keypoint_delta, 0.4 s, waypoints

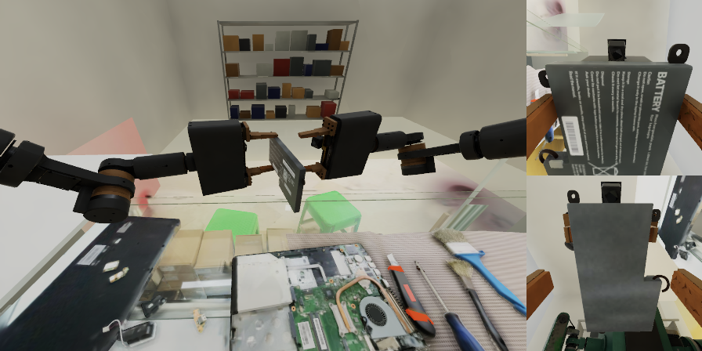R 82 173 335, -97 1 -25, 0 100 1, 72. L 14 173 337, 96 1 27, 1 -100 1, 68. Base. Camera 485, 0 57 82, 100 1 0

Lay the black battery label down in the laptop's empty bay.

R473499488502500497501500497 L500500500499517500499486500 B500500501
